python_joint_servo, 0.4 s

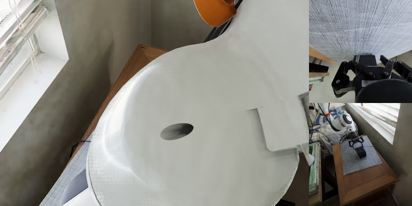R joints 53 50 -28 -125 -28 145 148, 437 44 24, 0 -68 -73, 100 -1 1, 87. Camera 278 353 748, 20 -57 -80, -94 -33 0
arm.servo_j([0.921, 0.866, -0.488, -2.190, -0.489, 2.533, 2.590])
arm.gripper.move(0.087)

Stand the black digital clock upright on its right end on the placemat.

arm.servo_j([0.698, 0.510, -0.432, -2.439, -0.369, 2.765, 2.259])
